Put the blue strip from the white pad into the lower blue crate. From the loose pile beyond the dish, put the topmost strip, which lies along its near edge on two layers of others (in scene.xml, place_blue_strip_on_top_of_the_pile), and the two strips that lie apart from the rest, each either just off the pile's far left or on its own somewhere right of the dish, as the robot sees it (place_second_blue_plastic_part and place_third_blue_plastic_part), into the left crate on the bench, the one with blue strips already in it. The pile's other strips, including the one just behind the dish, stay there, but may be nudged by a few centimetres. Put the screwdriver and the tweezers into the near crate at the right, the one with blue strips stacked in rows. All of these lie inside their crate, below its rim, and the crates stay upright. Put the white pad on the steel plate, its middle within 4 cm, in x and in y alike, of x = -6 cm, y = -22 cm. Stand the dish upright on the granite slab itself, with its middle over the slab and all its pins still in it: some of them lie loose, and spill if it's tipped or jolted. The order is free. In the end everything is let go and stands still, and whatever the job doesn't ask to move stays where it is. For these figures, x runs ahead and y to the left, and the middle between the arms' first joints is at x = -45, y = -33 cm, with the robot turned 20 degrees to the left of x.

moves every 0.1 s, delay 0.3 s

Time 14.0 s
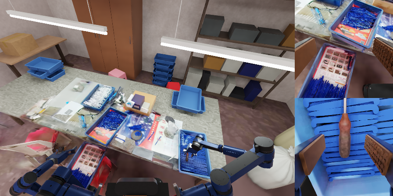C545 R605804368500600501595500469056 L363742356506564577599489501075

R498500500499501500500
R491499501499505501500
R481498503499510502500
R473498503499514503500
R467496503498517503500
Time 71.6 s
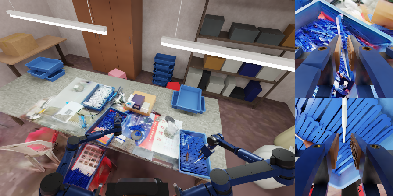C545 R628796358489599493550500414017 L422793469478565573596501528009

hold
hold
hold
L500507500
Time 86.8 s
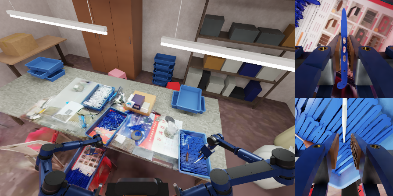C545 R628796358489599493550500414017 L361842377461592490479502598009

hold
hold
hold
L500506500
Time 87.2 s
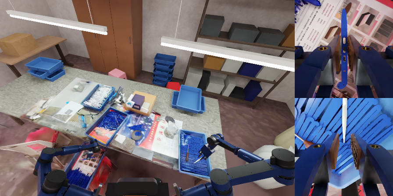C545 R628796358489599493550500414017 L354851373460591489474500597009

L500512500
L501513501
L501512500
L501511499
L500510499
L500508499
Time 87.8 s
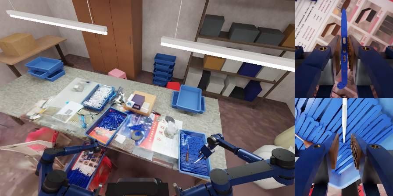C545 R628796358489599493550500414017 L354855373460591490474499597009

L500507500
L500505500
L500502500500500500518
L500501500500500500518
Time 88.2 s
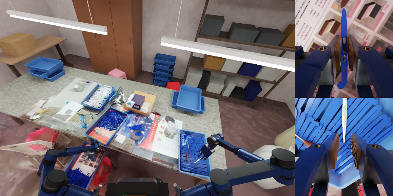C545 R628796358489599493550500414017 L355859373460591490474499597009

L500500500500500500513
hold
hold
hold
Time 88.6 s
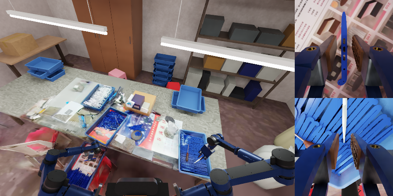C545 R628796358489599493550500414017 L355860373460591490474499597024

hold
L500494500500500500526
L500488500500500500526
L499489500500500500517
L500489500500500500528
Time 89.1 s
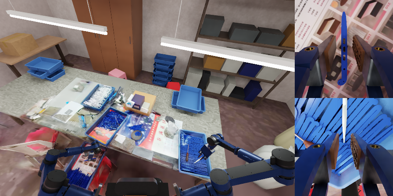C545 R628796358489599493550500414017 L355860373461591490474500597029

L500487500500500500525
L500489501500500500518
L500495501
hold
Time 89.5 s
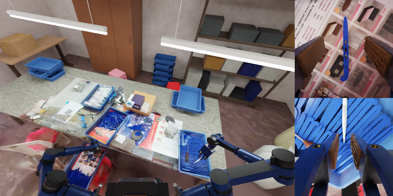C545 R628796358489599493550500414017 L355855373460591490475500597064

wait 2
L503495500499500500500
L511484502497501499500
L522468503493503497500
L533454502490505495500
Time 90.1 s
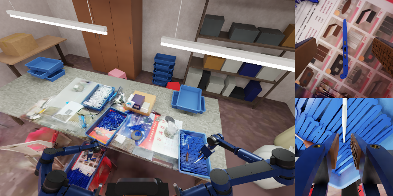C545 R628796358489599493550500414017 L355853373460591489475500597074

L542441500488507493500
L545433494486509491500
L546428488485512490500
L545425485485514489500
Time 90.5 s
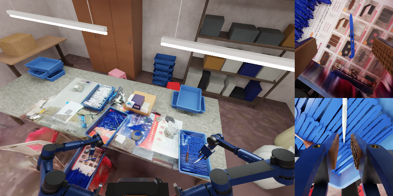C545 R628796358489599493550500414017 L366837372465591479480514597074

L540429481486513489500
L531437479488513491500
L522451483490511493500
L512472490494506496500
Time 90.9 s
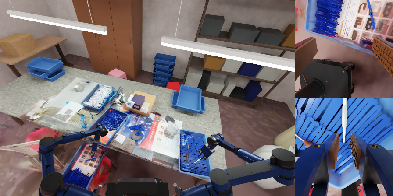C545 R628796358489599493550500414017 L385806365474589463502539592074

L505489497
L501498500
hold
hold
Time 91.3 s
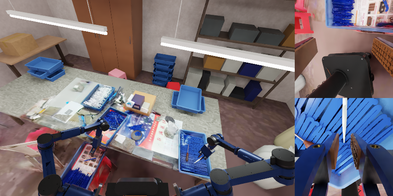C545 R628796358489599493550500414017 L393789359476586456518549585074

hold
L506504507502501498500
L523515526505502493500
L543528549510504488500
L559535566514507485500
L567534574516509484500
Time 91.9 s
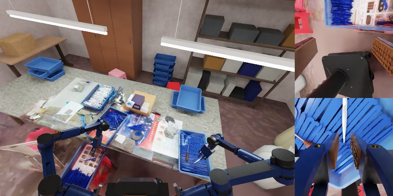C545 R628796358489599493550500414017 L396790362478588457520547586074

L568530573517509486500
L562523565516509488500
L549515550513508491500
L530508531508505495500
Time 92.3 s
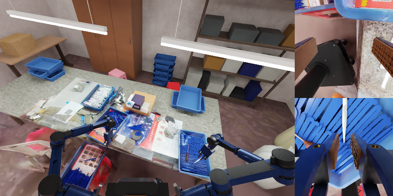C545 R628796358489599493550500414017 L421804392496598480538520591074

L511503510503502498500
L503501501
hold
hold
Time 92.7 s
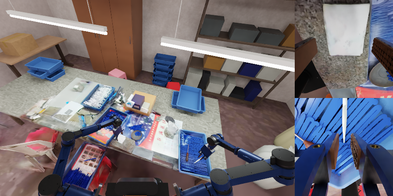C545 R628796358489599493550500414017 L438810411506600497548500588074

hold
L499504500500500501500
L499507501501500502500
L500508500501500502500
L500507500501500502500
L499506500
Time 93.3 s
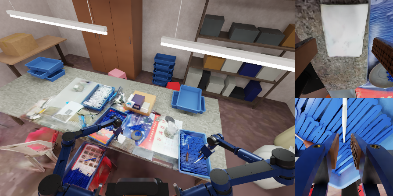C545 R628796358489599493550500414017 L438811411505600497548500588074

L499506500501500502500
L499505500
L501505500
L500504500501500501500
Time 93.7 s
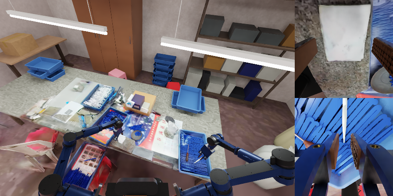C545 R628796358489599493550500414017 L437813412503600499548500588074

L500504500
L500503500
L500503499
L500503500
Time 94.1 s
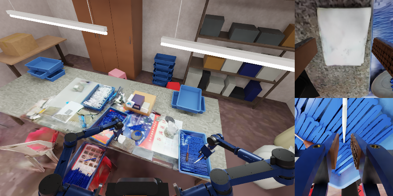C545 R628796358489599493550500414017 L437815412501600500547499588074

L500503500
L500502500
L500502500
L500502500
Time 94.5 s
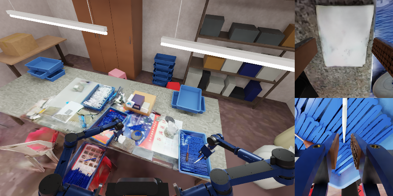C545 R628796358489599493550500414017 L437817412501600500547500588074

L500503500
L500503500
L500503500
L500502500
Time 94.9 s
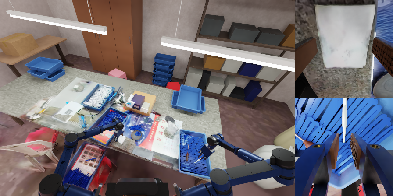C545 R628796358489599493550500414017 L437818412501600500547500588074

L500502500
L500502500
L500502500
hold
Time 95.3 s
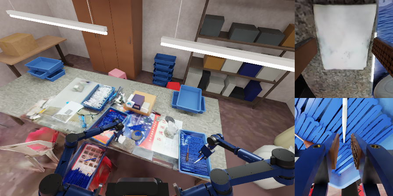C545 R628796358489599493550500414017 L437819412501600500547500588074

hold
hold
hold
L500502500500501501500
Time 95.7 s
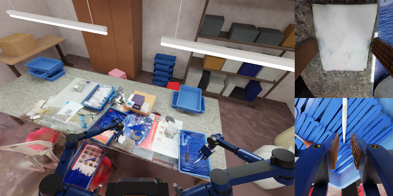C545 R628796358489599493550500414017 L437819412501600500547500588074

L499503500
L500504500
L500504500
L500503499
L500502500
hold
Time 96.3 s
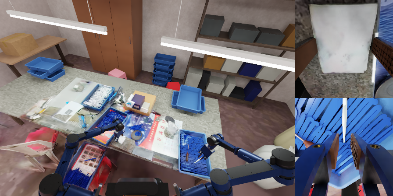C545 R628796358489599493550500414017 L437820412500600500548500588074

hold
hold
hold
L500500500500501500486
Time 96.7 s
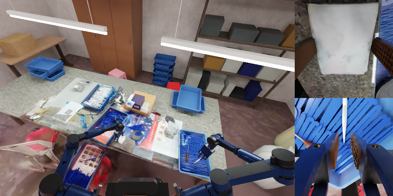C545 R628796358489599493550500414017 L437821412500600500548500588075

L500500500500501500486
L500500499500500500488
L500501499500500500490
L500501500500500500490
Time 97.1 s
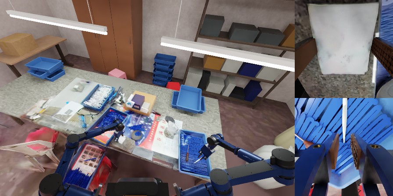C545 R628796358489599493550500414017 L437821412500600500548500587073

L499500500500500500490
L499498500
L500497500
L500492499
L500487500
L500487500
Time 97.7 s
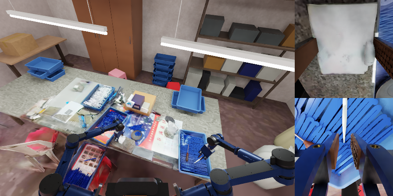C545 R628796358489599493550500414017 L437821412500600501549500587071

L500490501
L500489501
L500487500
L500486501
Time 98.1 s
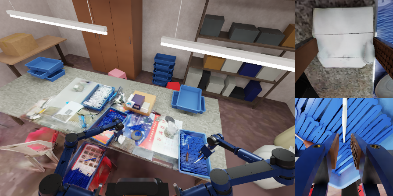C545 R628796358489599493550500414017 L437817411500600500549500587071

L500490501
L500489501
L501487500
L500486501
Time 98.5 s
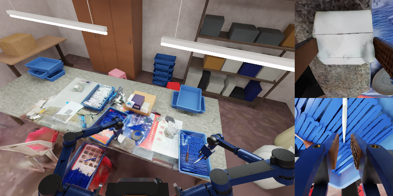C545 R628796358489599493550500414017 L437812411500600500549500587071

L500489501
L500489500
L500487500
L500486501
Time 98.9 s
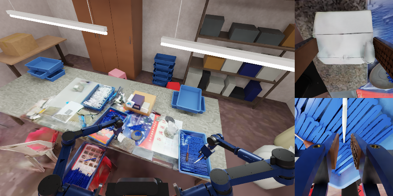C545 R628796358489599493550500414017 L437807412500600500549500587071

L500490501
L500495500
hold
hold
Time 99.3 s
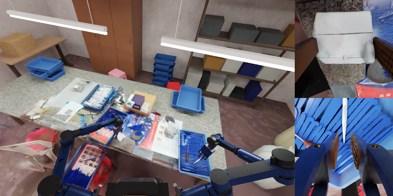C545 R628796358489599493550500414017 L437802412500600500549500587071

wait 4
L508502499
L528505493500498500490
L553510484500496500490
L573514474500495500490
